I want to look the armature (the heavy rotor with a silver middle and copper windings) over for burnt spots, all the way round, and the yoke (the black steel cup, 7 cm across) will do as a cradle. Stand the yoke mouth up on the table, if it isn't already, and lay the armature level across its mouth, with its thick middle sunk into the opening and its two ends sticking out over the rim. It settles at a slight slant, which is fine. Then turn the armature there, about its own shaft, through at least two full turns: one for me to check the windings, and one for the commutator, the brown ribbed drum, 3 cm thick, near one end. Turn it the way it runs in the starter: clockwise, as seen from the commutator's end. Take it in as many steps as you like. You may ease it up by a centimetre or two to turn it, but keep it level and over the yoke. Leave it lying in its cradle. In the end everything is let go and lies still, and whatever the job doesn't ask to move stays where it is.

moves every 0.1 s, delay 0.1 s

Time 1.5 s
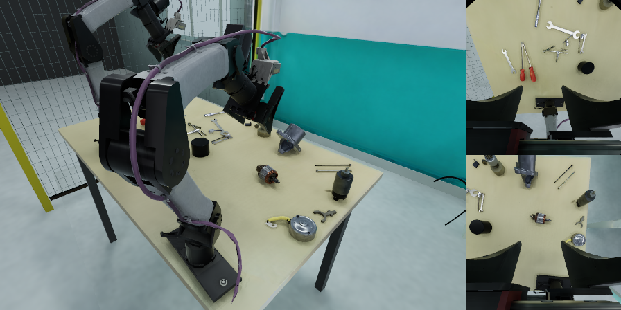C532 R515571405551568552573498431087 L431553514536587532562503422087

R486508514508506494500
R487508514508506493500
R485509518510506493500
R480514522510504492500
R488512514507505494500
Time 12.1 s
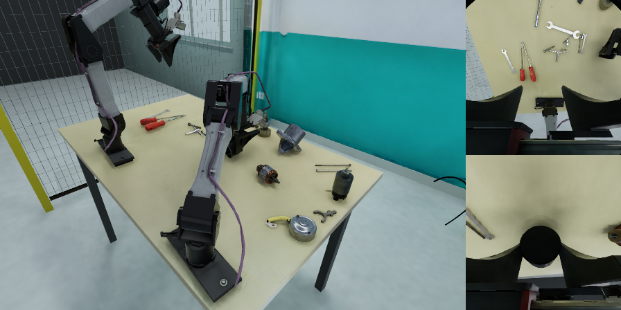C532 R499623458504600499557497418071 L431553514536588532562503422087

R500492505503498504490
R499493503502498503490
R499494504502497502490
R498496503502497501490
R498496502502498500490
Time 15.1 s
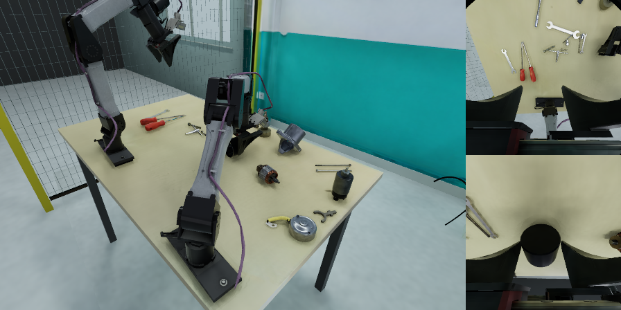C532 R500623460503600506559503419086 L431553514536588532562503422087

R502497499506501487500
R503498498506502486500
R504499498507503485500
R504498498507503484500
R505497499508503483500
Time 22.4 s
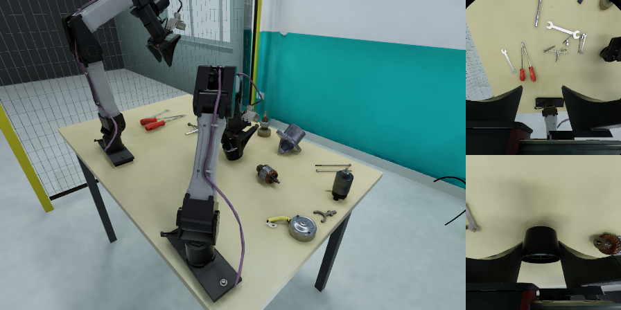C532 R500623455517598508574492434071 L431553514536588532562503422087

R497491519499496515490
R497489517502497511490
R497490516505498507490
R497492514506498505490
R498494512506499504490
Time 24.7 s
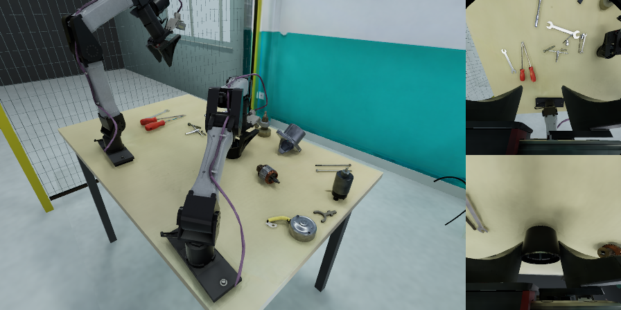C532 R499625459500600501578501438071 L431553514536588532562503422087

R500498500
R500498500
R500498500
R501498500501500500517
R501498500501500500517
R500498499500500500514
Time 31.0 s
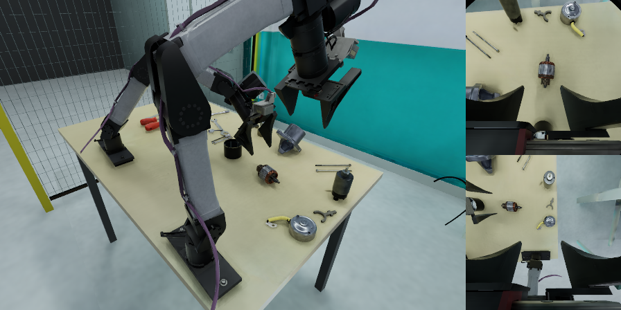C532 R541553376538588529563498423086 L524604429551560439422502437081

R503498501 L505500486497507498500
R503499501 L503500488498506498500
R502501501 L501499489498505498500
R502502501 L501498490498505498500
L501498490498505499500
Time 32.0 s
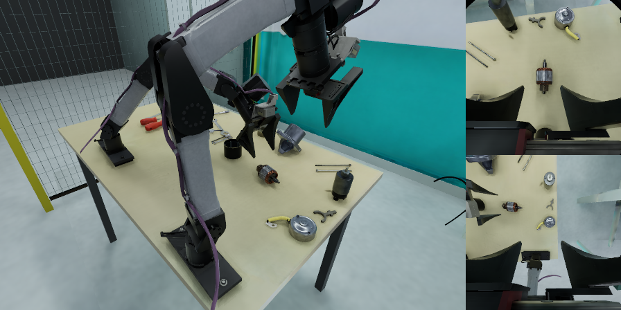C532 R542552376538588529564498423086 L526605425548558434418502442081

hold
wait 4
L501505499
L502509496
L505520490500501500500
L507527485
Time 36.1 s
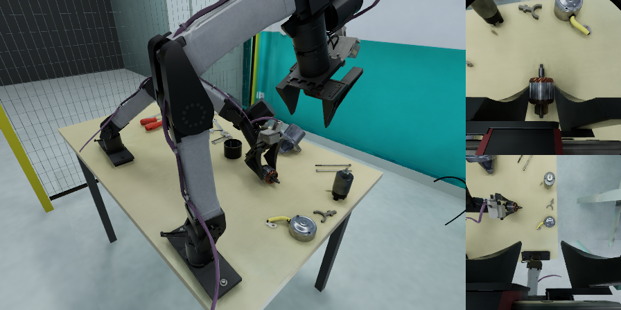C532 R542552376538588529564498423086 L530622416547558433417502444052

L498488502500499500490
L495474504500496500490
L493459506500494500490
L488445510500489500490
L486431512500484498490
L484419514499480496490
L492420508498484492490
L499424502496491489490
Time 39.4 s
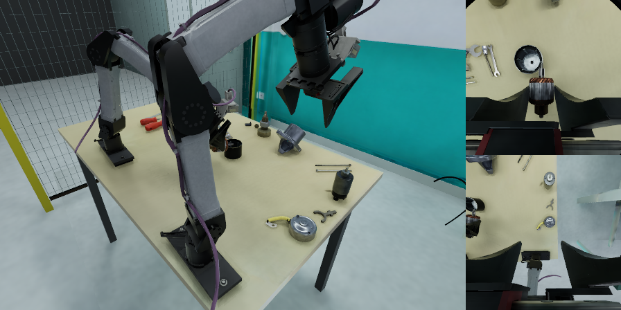C532 R542552376538588529564498423086 L489609446562571532541505409052

L497471514501488489490
L496473513502489489490
L495475513502489489490
L494477514502489490490
L497475513502490490490
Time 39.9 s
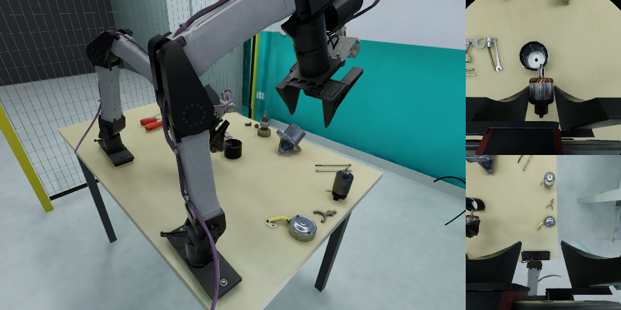C532 R542552376538588529564498423086 L487611447560571537549505413052

L499472512502491490490
L500471511502493490490
L500471511503494490490
L501471510503494490490
L501471510503494490490
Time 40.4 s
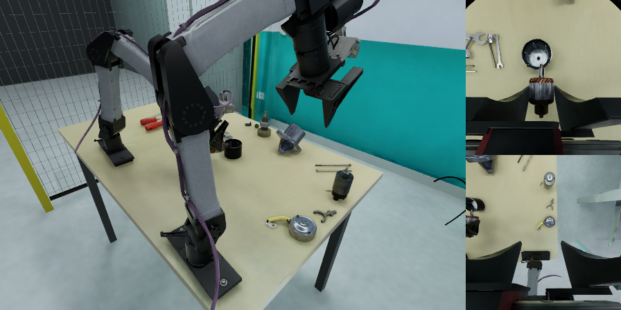C532 R542552376538588529564498423086 L486611448559571539552504415052

L501472509502495490490
L501476507502496492490
L502484505501498495490
L502494502
hold
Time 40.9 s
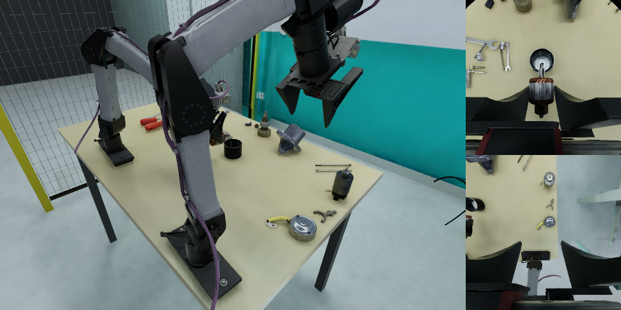C532 R542552376538588529564498423086 L486604450562565543556502417052

hold
hold
L505501503
L509501506
L520504513498500503490
L529506520498501505490
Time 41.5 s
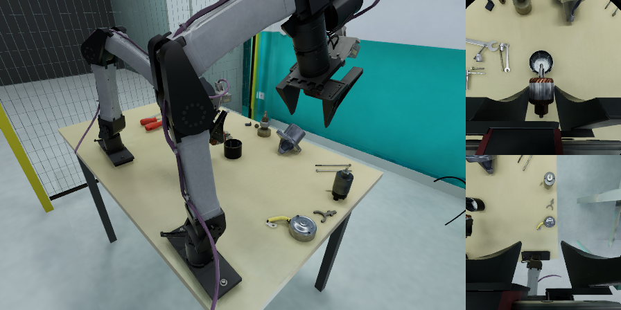C532 R542552376538588529564498423086 L487604451563564543556501417052

L528506514498502505490
L526509510498503505490
L525511506497504505490
L527512505497505505490
L521510504497504504490
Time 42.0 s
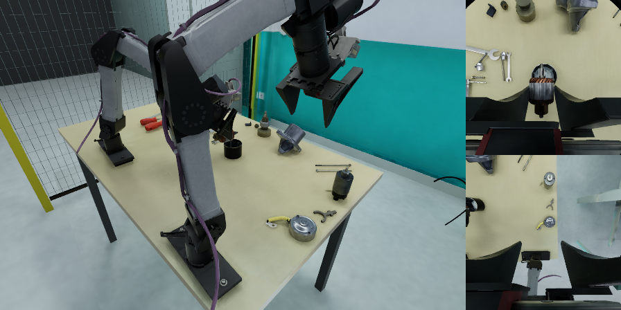C532 R542552376538588529564498423086 L495605458560567544558501419052

L517511503498504503490
L516511501498504502490
L517512500498504502490
L516512501498503502490
L515511500498503501490
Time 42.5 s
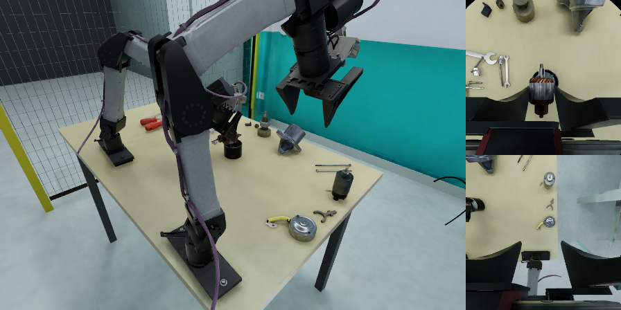C532 R542552376538588529564498423086 L498609460558569543558502418052

L514511499498503501490
L513511499498503501490
L511512499498503502490
L510512499498503502490
L509509498499503502490
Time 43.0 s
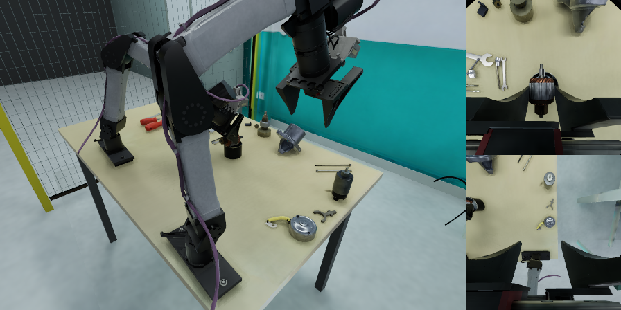C532 R542552376538588529564498423086 L500611461559569543558502418052

L508508498499503502490
L508508498499503502490
L508508498498503502490
L508508498498503502515
L507506498498502501515
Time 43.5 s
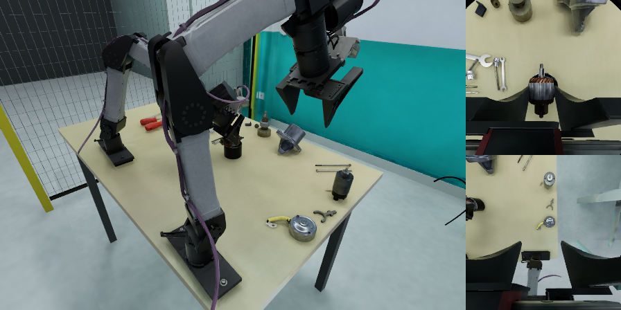C532 R542552376538588529564498423086 L501612461559569542557502418052

L505502498499502501513
L495512498499502504500
L491517499499502506500
L491517499499501506500
L491516499500501505500
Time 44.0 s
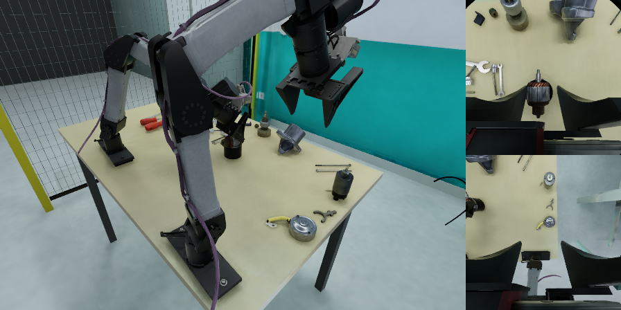C532 R542552376538588529564498423086 L504610461562567541556499417066

L493514499500500504500
L493510500500500503500
L494508500
L496505500
L498502500
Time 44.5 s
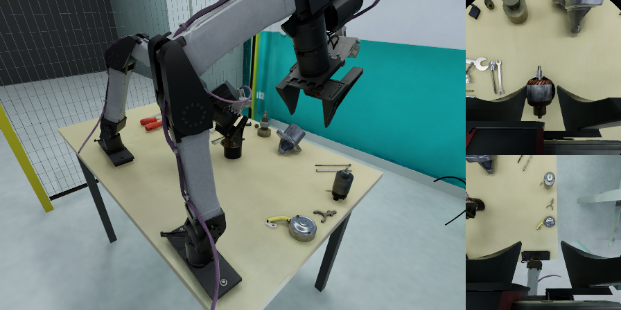C532 R542552376538588529564498423086 L503613460560570540555501417066

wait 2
L496498498
L493494496501500499500
L486489492503499496500
L479484488504499493500
L478484486507499488500
L481483488510498483500
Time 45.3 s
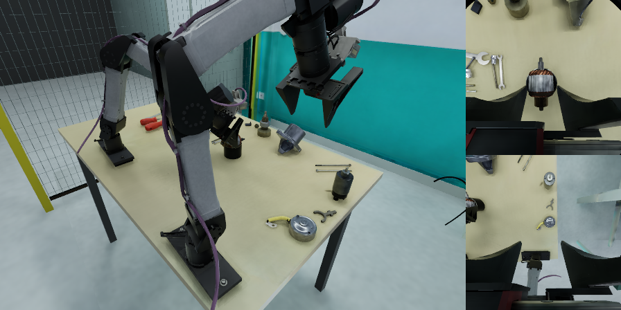C532 R542552376538588529564498423086 L498613458561567542555502416066

L483484491512497479500
L484484495514496477500
L483485498516495478500
L482487500517495480500
L486486504514495487500
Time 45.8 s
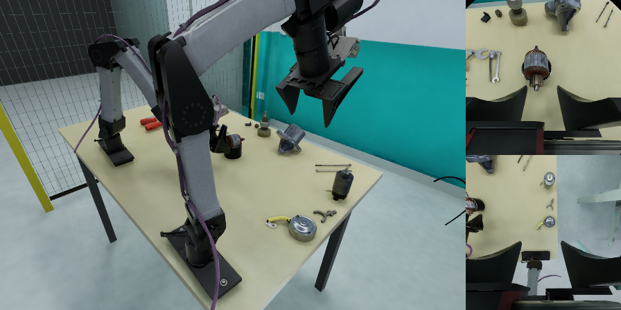C532 R542552376538588529564498423086 L492614451577542547553496416066

L486492506514494491500
L488494504512495490500
L487499501512496492500
L488502503511496496500
L490500503510496497500
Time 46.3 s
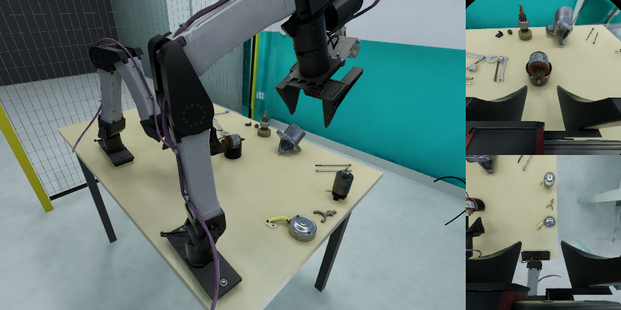C532 R542552376538588529564498423086 L488612450582522553555496417066

L492498501508497496500
L493498501490495487491
L494498502473493479491
L497496502454490467495
L501493500442489459500
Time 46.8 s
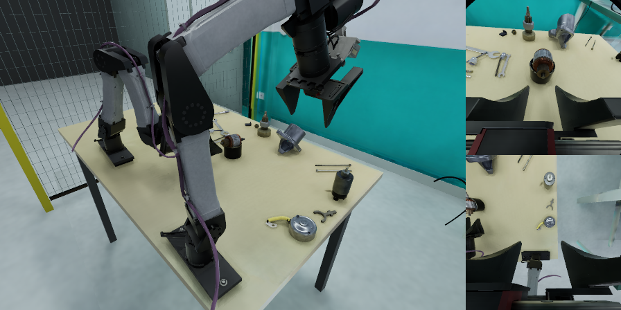C532 R542552376538588529564498423086 L485614450582515555557481420057

L502493500435488455500
L502495500432489454500
L503494500433490455500
L503494500436491457500
L502492500448493464500
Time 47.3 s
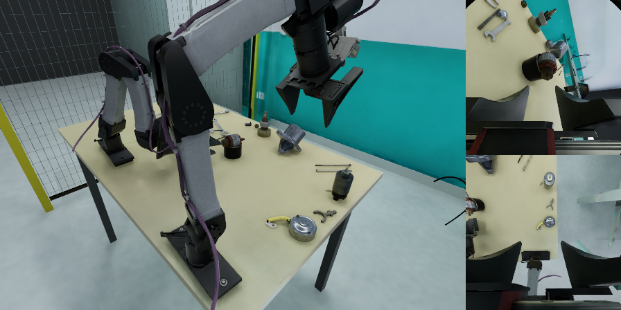C532 R542552376538588529564498423086 L484614451581514557535411472057

L501492501458494471500
L501492501473496481500
L502492500483498488500
L502493500491500493500
L502494499495500495500
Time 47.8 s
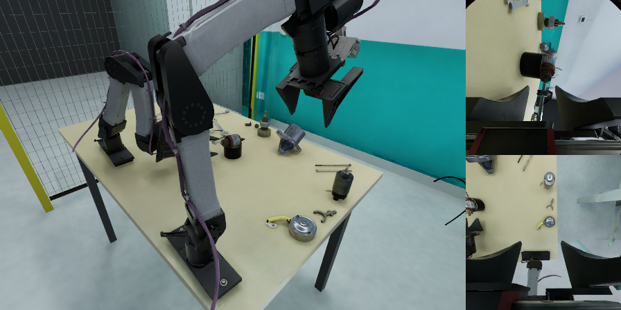C532 R542552376538588529564498423086 L484613451581515556510401512057

L502495500497500496500
L502495500497500497500
L502497499
L502497499
L501497499
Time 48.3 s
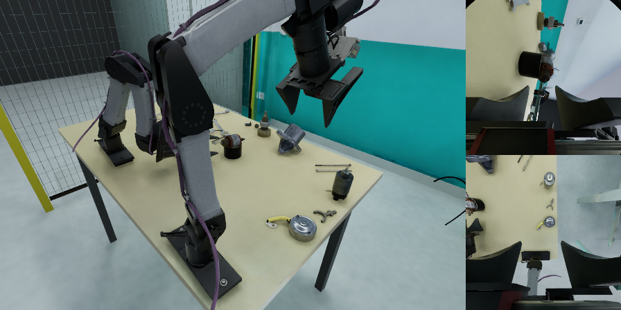C532 R542552376538588529564498423086 L484612451582514556507401515057

L501497500
L501497500
L501497500
L501497499
L501497499
L501496499
L501496499
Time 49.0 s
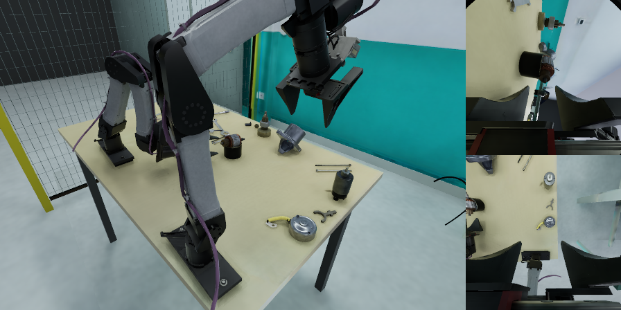C532 R542552376538588529564498423086 L484612451582515556508401515057

L506496503
L510496505
L512497506
L510497502
L509499501
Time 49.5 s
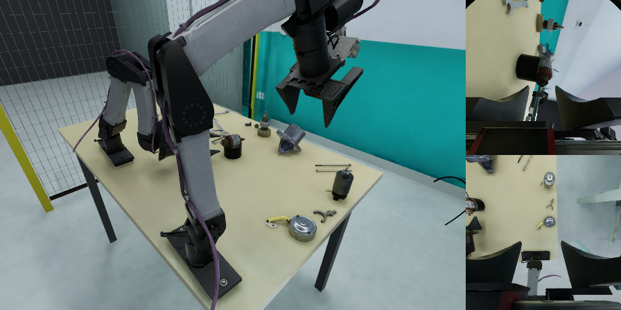C532 R542552376538588529564498423086 L486611454581515557506402517057

L509499502
L510499503
L510500503
L510500502
L507501501
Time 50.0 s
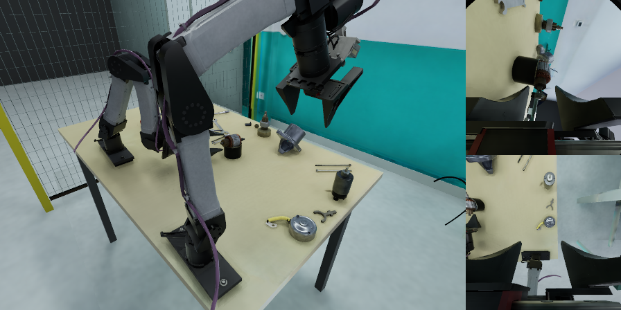C532 R542552376538588529564498423086 L489610455581514557505402517057

L505502499
L503503499
L503502499
L503502499
L503502499
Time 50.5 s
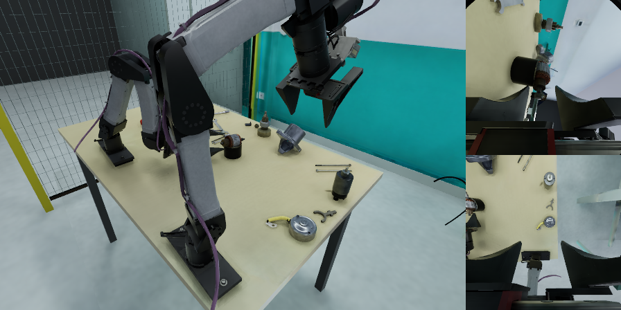C532 R542552376538588529564498423086 L490610456582514556506402517057

L502503499
L501503500
L501504500
L500504500
L500504500
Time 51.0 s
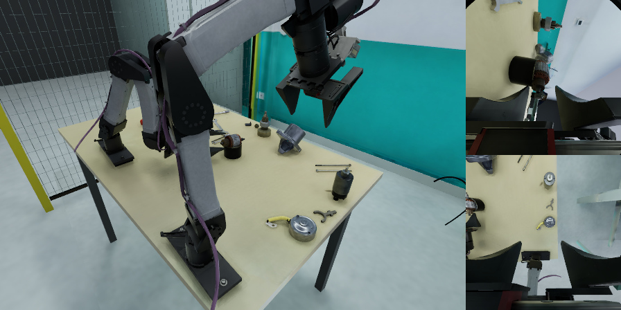C532 R542552376538588529564498423086 L491610455582514556506401516057

L499504500
L499502500
hold
hold
hold
L500501500500500500460
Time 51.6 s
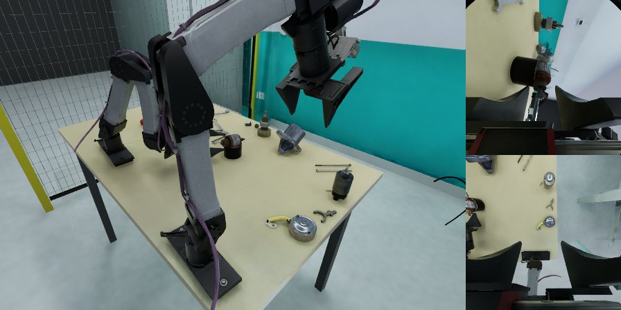C532 R542552376538588529564498423086 L491611455582514556507401516057

L500501500500500500460
L500501500500500500461
L500498500500500499473
L500498500500500499473
L500499500500500499473
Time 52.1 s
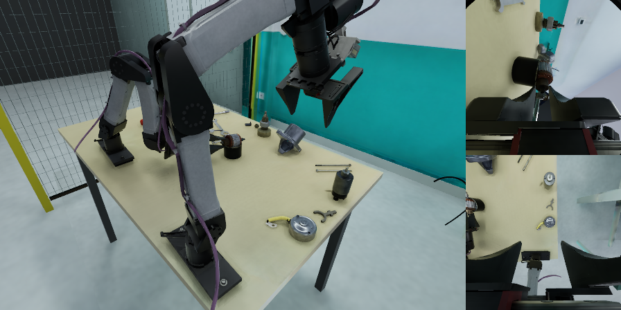C532 R542552376538588529564498423086 L490611455582515556507401515028

L501497498507501504490
L502496496514502509490
L502495497532505521490
L502494498548507532490
L501494499559509539490
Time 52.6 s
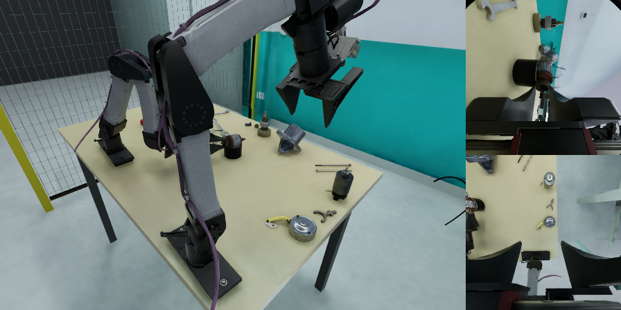C532 R542552376538588529564498423086 L491612455581515556519402498028

L501494499565510543490
L500495498568511545490
L499495498569511546490
L498496499570511547490
L498496500571511547490
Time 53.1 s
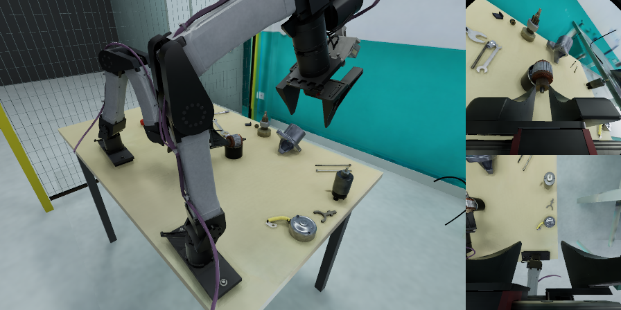C532 R542552376538588529564498423086 L492611454581514557556453432028

L496497501571511548490
L496497502571510547490
L496498503572509547490
L496498503572508547490
L495498504573508547490
